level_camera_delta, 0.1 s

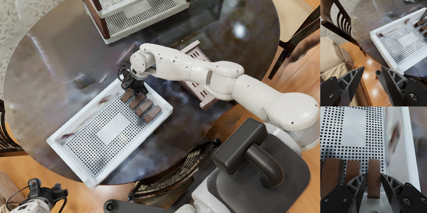R -133 1173 535, -33 93 -17, -71 -12 69, 30. L -380 1034 108, -14 86 48, 96 0 28, 43. Camera 1209, 0 93 37, 100 0 0

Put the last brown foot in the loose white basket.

R501501499500500500514 L500500500500500500501
